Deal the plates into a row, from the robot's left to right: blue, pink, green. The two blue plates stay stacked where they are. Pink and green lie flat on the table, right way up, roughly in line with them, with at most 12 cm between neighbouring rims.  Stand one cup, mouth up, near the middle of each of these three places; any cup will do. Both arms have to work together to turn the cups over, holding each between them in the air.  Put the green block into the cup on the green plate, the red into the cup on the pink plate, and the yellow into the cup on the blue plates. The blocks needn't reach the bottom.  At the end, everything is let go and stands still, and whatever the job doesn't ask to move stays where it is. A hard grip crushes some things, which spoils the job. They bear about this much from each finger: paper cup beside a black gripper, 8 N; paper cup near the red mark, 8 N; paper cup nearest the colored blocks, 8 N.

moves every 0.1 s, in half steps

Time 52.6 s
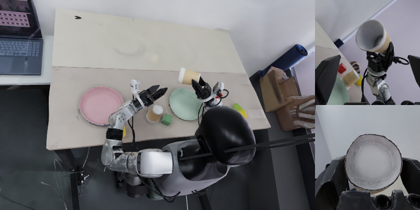C558 R580639368427449545535529589056e629671306 L552650358575465556510422439082e511674289

R441478462521480523500 L473462460513500465500
R450482469515484520500 L476472466510498473500
R455486472514486516500 L482472471507500477500
R456486470514486516500 L485478476505500480500
R452484469516484516500 L485482476505500480500
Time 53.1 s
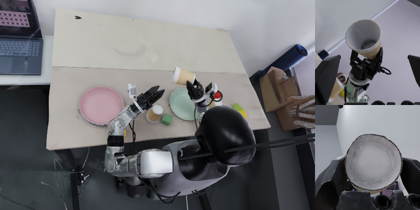C558 R571634363432434532522523595056e621674308 L548644352567450554497425434082e514677285

R457488472512488512500 L487484480504500482500e526516487
R463490477511488510500e461510503 L492492487502500488500e525514493
R469492478509490509500e465510501 L495500491
R472492482509490507500 L501508496
R476494483507492505500 L503508496
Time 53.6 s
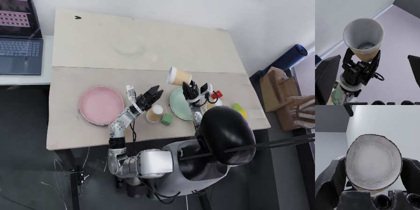C558 R566632360436427524516518597056e614676309 L547641350564444553493427432082e517679284

R474492482507492507500 L502508498
R472494480507492507500 L500508498
R474494482507492507500 L500508498e514506500
R480496483506494503500 L500508498e514506500
R484496486504494501500 L502508498
